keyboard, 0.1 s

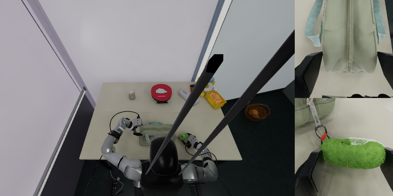R 277 1008 400, -58 39 72, 69 -24 68, 63. L -58 887 410, 71 71 0, 1 -2 -100, 77. Camera 1042, -1 78 62, 100 2 0

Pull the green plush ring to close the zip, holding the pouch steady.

R> r1 z18 L> z5
